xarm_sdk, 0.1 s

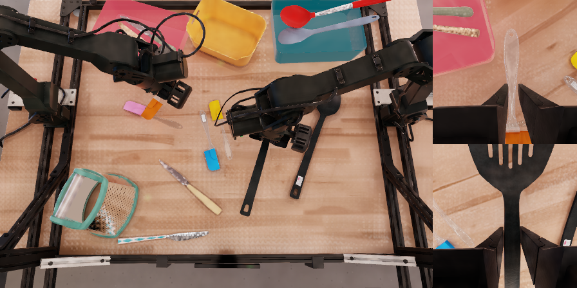R -78 -103 72, 0 -1 -100, -31 -95 1, 17. L 69 161 71, 29 -17 -94, -53 -85 -1, 11. Camera -300 27 831, 27 0 -96, 0 -100 0
right.set_servo_cartesian([-78.3, -103.2, 71.8, 179.1, -0.1, -18.0])
right.set_gripper_position(182)
left.set_servo_cartesian([69.0, 160.5, 71.0, -179.5, -19.6, -32.4])
left.set_gripper_position(113)

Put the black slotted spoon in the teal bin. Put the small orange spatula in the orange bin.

right.set_servo_cartesian([-41.3, -106.2, 81.1, 179.3, 0.0, -10.4])
right.set_gripper_position(0)
left.set_servo_cartesian([69.0, 160.9, 70.8, -179.5, -19.6, -32.4])
left.set_gripper_position(0)
